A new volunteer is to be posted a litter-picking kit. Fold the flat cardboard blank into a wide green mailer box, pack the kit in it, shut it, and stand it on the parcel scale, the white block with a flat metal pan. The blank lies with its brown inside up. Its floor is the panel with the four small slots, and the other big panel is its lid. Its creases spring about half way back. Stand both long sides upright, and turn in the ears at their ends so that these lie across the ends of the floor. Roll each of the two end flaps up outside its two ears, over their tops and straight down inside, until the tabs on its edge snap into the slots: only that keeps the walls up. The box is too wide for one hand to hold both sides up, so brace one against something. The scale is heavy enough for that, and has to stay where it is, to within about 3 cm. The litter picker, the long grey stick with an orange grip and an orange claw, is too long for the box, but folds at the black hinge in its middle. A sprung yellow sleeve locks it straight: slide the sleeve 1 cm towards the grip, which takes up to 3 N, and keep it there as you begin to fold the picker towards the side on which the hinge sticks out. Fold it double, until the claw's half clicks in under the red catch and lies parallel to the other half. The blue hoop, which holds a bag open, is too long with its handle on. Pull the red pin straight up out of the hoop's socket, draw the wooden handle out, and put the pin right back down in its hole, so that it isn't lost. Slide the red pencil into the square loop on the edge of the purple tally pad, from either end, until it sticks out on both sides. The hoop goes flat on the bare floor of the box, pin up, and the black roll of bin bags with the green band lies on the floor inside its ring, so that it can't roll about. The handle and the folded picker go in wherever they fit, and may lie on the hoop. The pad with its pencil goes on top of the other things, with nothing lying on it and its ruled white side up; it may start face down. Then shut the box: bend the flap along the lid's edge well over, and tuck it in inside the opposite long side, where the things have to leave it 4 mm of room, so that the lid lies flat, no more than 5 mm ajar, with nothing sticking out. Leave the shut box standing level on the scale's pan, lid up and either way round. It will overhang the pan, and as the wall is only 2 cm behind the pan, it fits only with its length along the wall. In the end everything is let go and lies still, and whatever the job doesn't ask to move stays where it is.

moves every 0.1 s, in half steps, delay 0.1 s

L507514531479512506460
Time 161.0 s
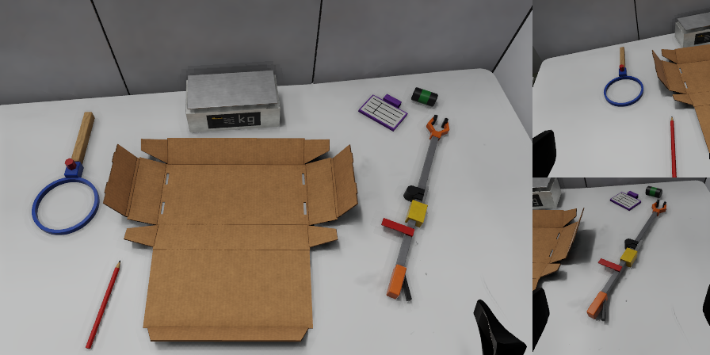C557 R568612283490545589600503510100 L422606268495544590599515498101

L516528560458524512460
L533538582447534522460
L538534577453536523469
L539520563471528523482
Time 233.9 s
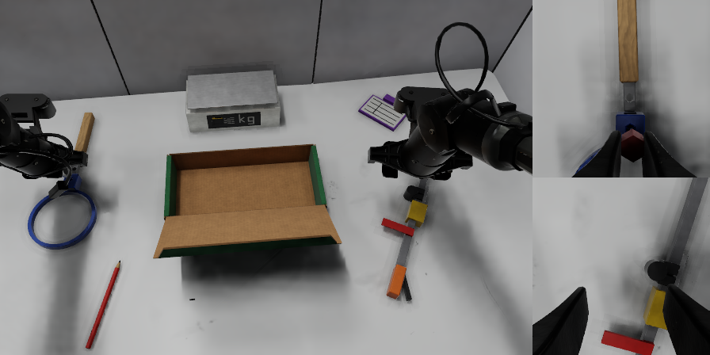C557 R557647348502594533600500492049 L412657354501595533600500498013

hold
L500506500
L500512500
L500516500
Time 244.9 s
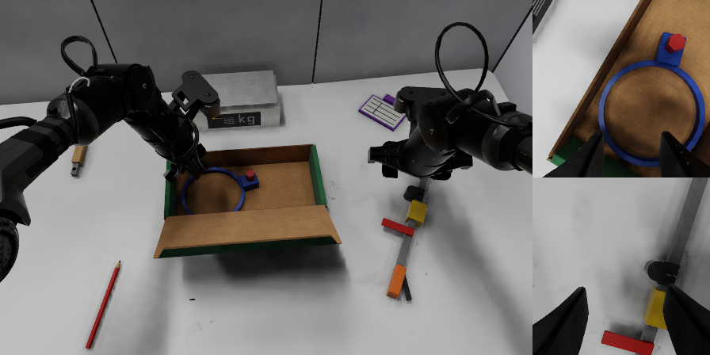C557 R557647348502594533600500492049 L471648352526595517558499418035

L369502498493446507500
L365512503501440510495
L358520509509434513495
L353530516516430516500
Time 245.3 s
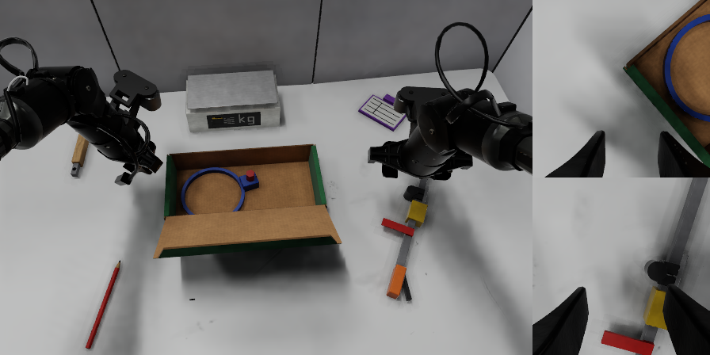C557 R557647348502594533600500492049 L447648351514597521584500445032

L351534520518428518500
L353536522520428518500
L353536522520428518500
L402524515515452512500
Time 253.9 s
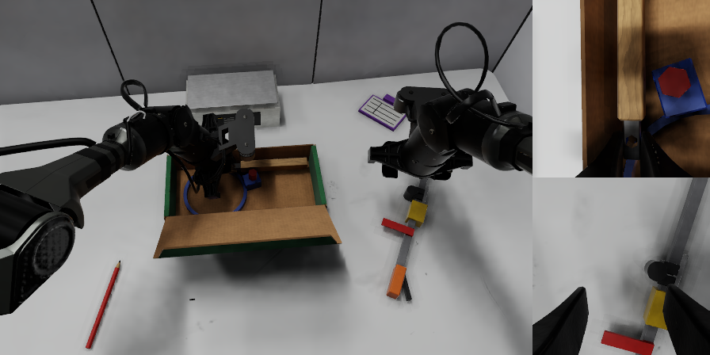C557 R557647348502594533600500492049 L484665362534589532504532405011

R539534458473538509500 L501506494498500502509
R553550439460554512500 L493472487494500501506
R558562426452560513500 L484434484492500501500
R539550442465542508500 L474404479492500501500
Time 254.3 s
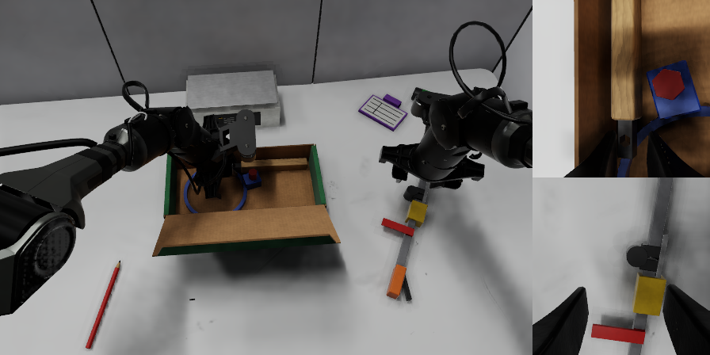C557 R562650344504597523596503473049 L484665360533590529505530405019

R518532464477522506500 L468378484496500500500
R504516482490510503500 L430388494494484501520
R501512488492506501500 L396410499490468503521
R501512490494504501500 L364434497483454506510
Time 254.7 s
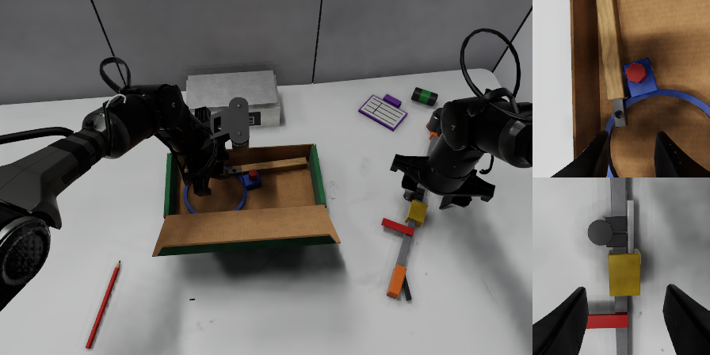C557 R566654339504599512592502461049 L480654354532592521506520402034

R501512490494504501500 L350450492479450508500
R501510492494502501500 L358458478479450508500
R501506492 L367462469479450508500
R501504494 L395472430487464509500
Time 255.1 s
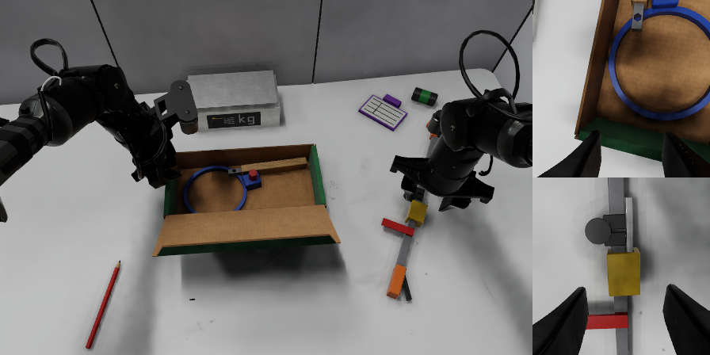C557 R566655338503599511592501460049 L459649351523596515531507405039

L423482397493478507500
L448492368497488506500
L461498363503490506500
L467500360505492507500
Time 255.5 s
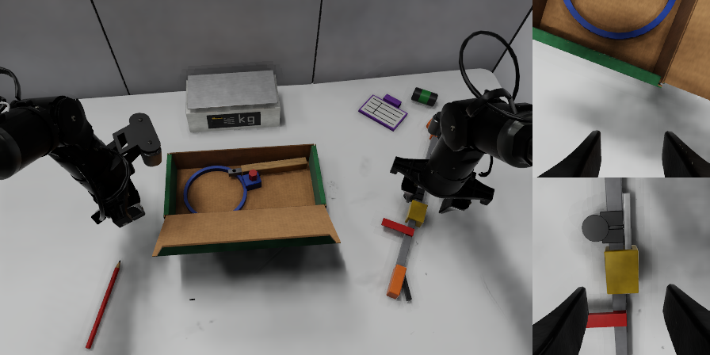C557 R566655338503599510592501460049 L448650333518598507542498409039

L473502358505492507500
L475502358505492507500
L475504358506492505500
L476506356504492504500
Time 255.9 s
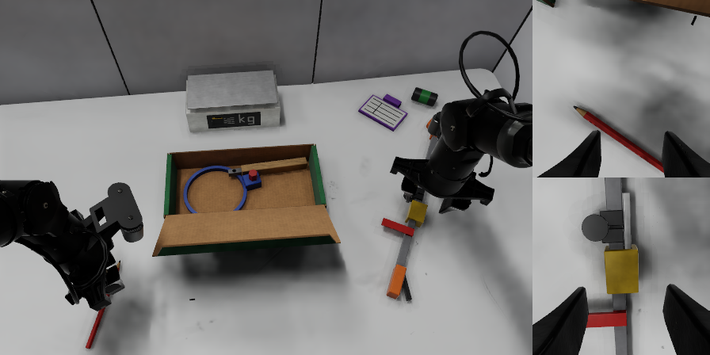C557 R566655338503599510591501460049 L444653301514599503546496411039

L478508357504492504500
L483500414506494505500
L489494471508496503500
L495486510510498501500
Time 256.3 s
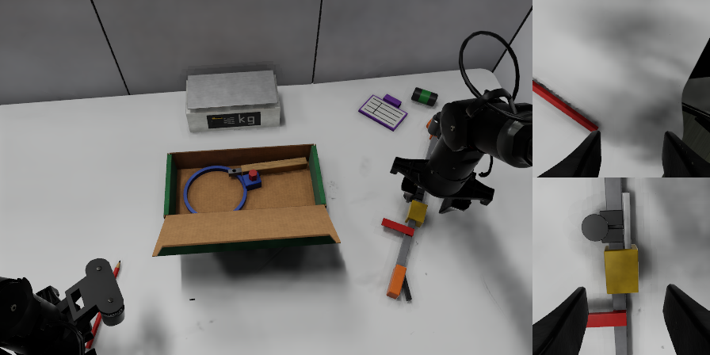C557 R566655338503599510591501460049 L441656277511599500549495413039

L498486518510498499500
L498486518510500499500
L498486518510500499500
L498490516508500499500
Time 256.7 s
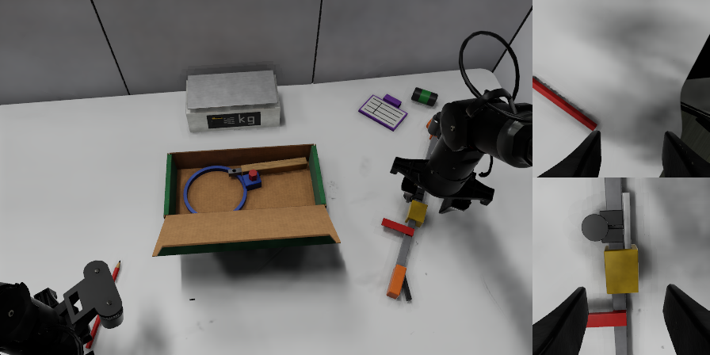C557 R566655338503599510591501460049 L441656277511599501549496413039

L498492514506498501500
L499494510
L499496506
hold
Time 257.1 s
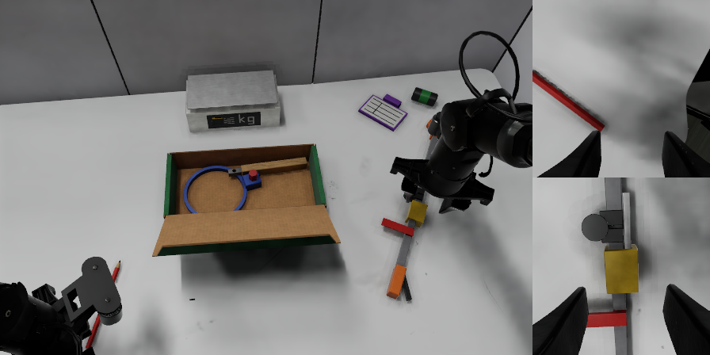C557 R566655338503599510591501460049 L441655279511599505549499413039

hold
hold
R498526502500492500500
R498550504502482500500
R497564506502484500500
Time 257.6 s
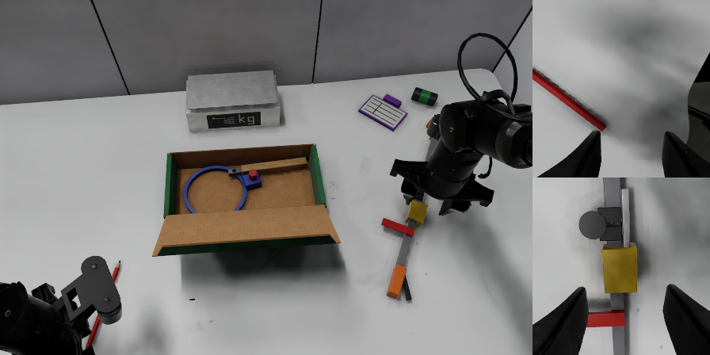C557 R566656337503600509592501460049 L441654279511599505550499413039

R498566514504490500500
R498540516506498501500
R498518514506500501500
R499502512
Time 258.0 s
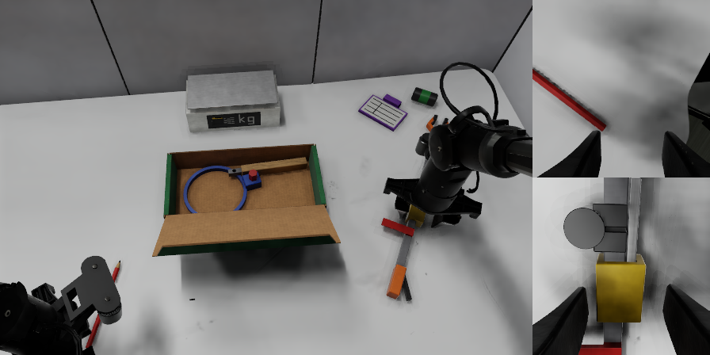C557 R566667336503600507594500467049 L441654279511599505550499413039

R499498510
R499498510
R499498510
R499498508
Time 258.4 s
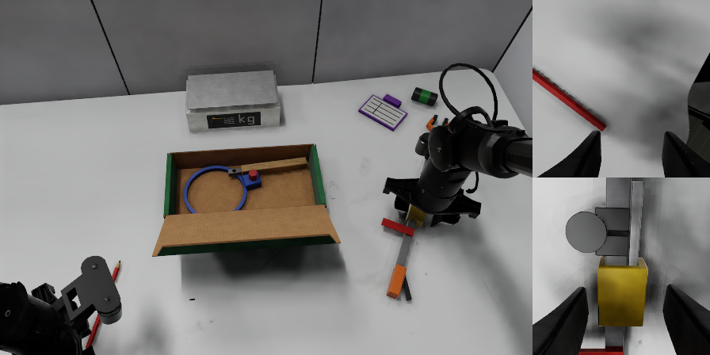C557 R566667337502600508594500467049 L441654279511599505550499413039

R499498506
hold
hold
hold
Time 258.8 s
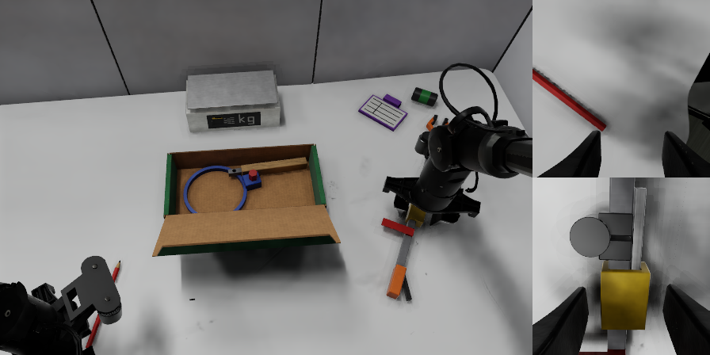C557 R566667338502600509594501467049 L441654279511599505550499413039

R500500500500500500467
R500500500500500500467 L500502500
R500500502500500500481
R500500500500500500489
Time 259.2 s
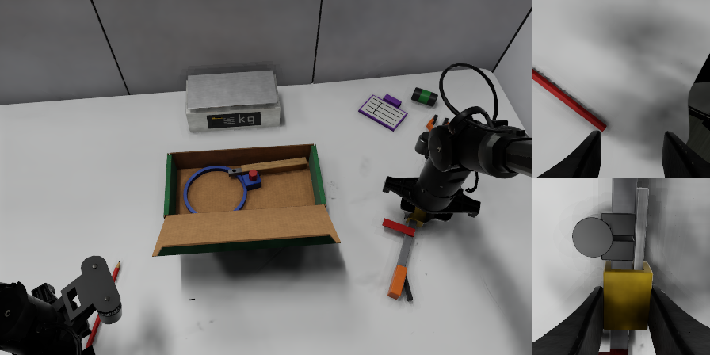C557 R566667338502600509594501467028 L441654279511599505550499413039

R512478485500486500489
R524456468500472500489
R542462444500448498490
R552474429500432500490
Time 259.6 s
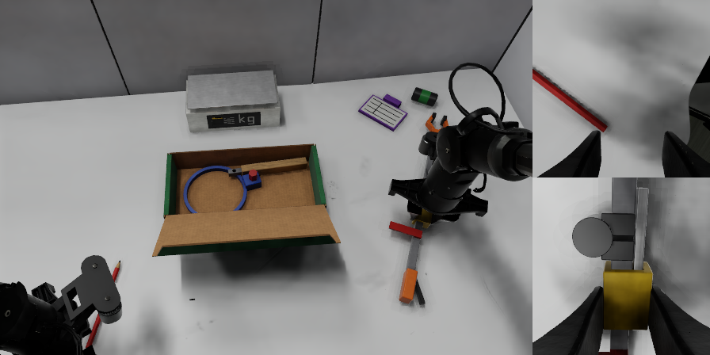C557 R568664335502599510597501476028 L441654279511599505550499413039

R554488426498422500490
R554494433500420500490
R552492451504418500490
R550492463506418501490
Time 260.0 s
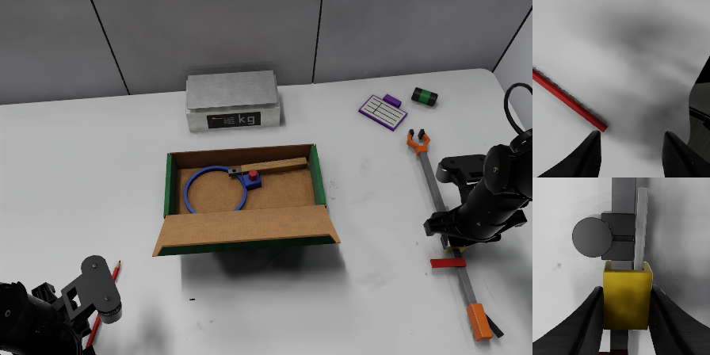C557 R578663322497600506599501517028 L441654279511599505550499413039

R546492469506418501490
R541492470504420500490
R531492473504420500490
R523492472504420500490
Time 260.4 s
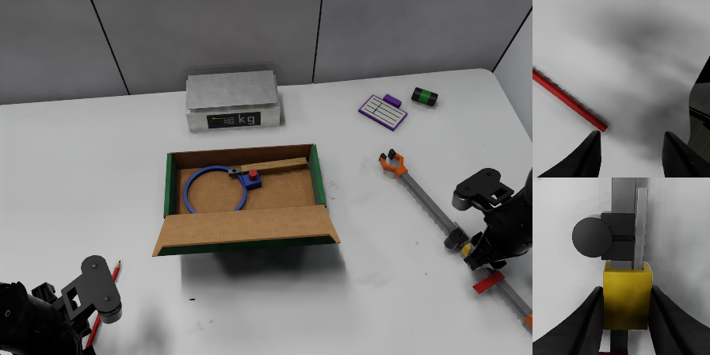C557 R586663317494600505584503554028 L441654279511599505550499413039

R507492469502418500490 L557500494498520504531
R494494465500418500490 L614500490497540508531
R474494465500420502490 L652498491497552512517
R460496463498422502490 L664496492497552512500
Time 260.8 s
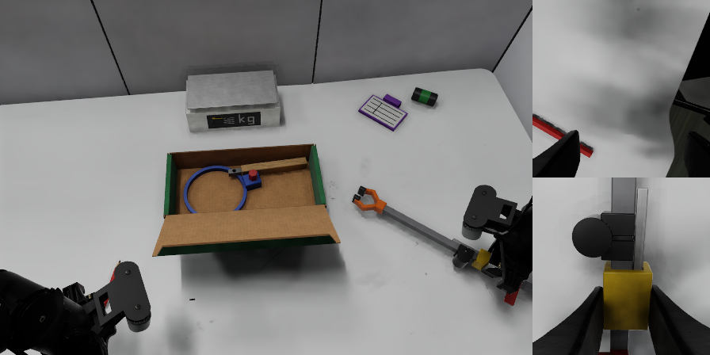C557 R589662313492600504547501588028 L452655278509600503537499407068

R445498470498424502490 L659498495497542510500
R434498475498428502490 L653498501497532506500
R430502478498432502490 L642500512500510498500
R430506482498434502490 L635498521501492490500
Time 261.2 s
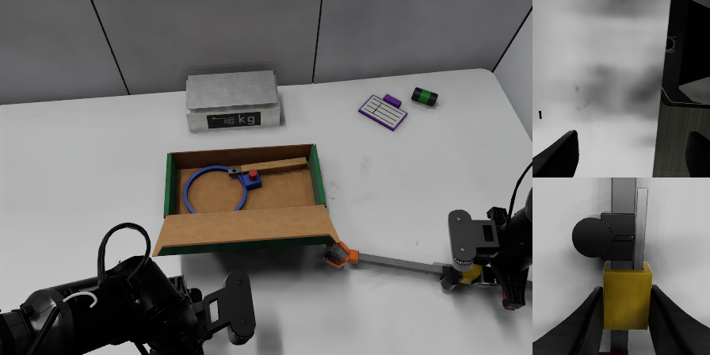C557 R582663309491600500512501599028 L476655279506600501514500401069

R431512486500438502490 L630498526502480486500
R433518491500442502490 L629498532502476484500
R454520493500462502490 L631498531500476484500
R476520495500480502490 L633498533500476482500
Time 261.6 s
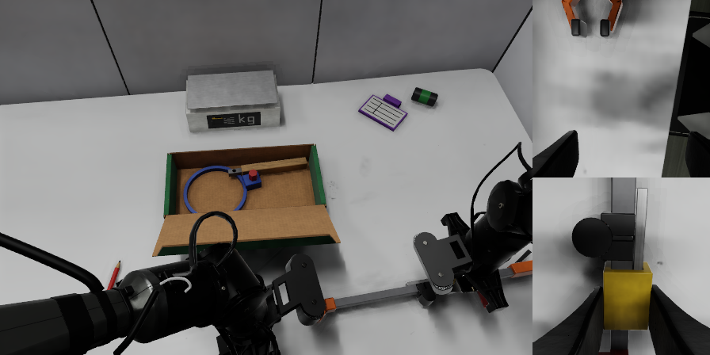C557 R570665307491600496474502596028 L500655285512599504522501402069

R490512495498492502490 L596522521499484488500
R493506493 L555548508499490494500
R495502493 L530566501
R495502493 L526572501
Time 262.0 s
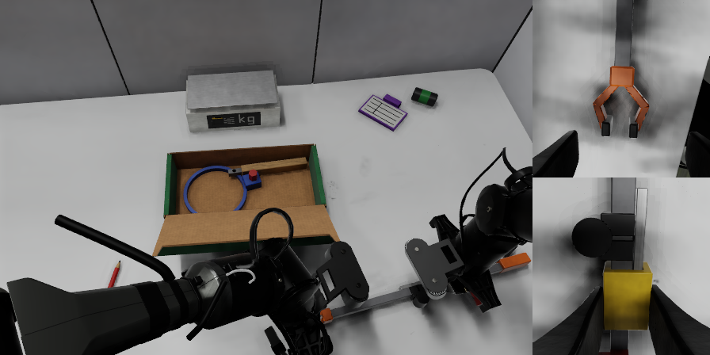C557 R569666308492600496469501595028 L513659289517598506529500404069

R495502493 L520546500
R495502493 L514520498
R495502493 L510502497
R497500494 L509496495
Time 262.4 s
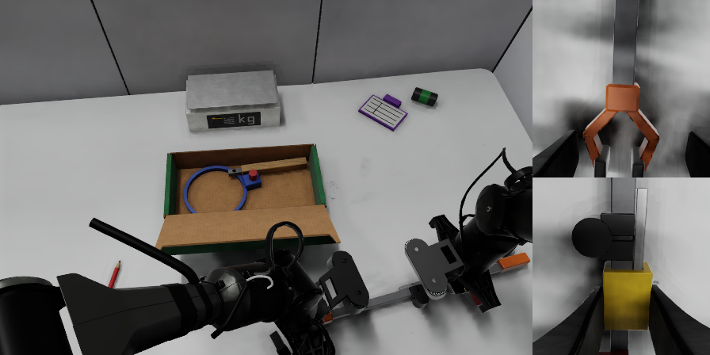C557 R569667308491600496468501595028 L515669290517598506530500405069

R498500496 L509496495
R498500496 L506498497
L506498499
L504498500
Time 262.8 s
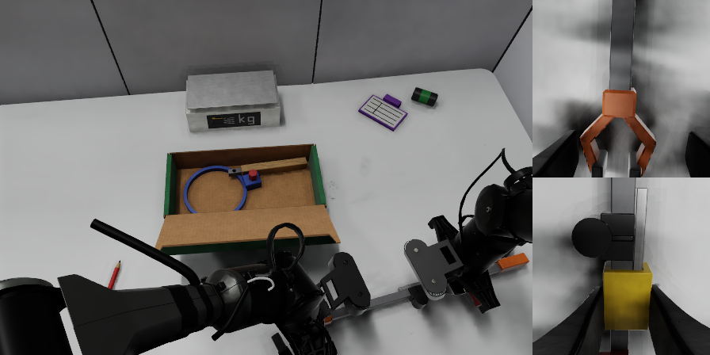C557 R568667308491599496468501595028 L516669289517598505530500405069

L504498500
hold
hold
hold
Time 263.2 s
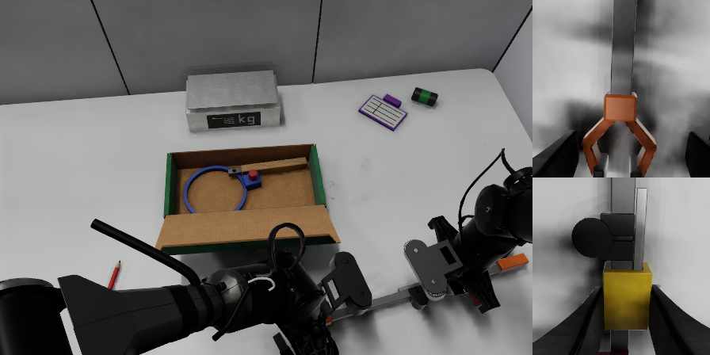C557 R568667307491599495468501595028 L517668289518598505531500405069

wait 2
L495500508500500500492
L494500515500500500492
L494500513500500500467
L495500511500500500470
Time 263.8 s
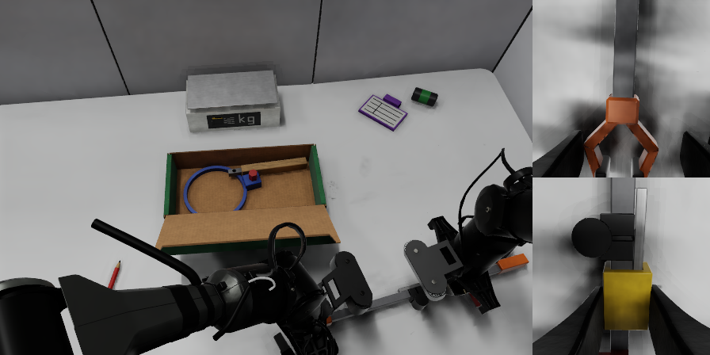C557 R568667307491599495468502595027 L517668290518598505531500405056

L495500508500500500484
L495500506500500500491
L495500506500500500491
L495500506500500502491
L496500504
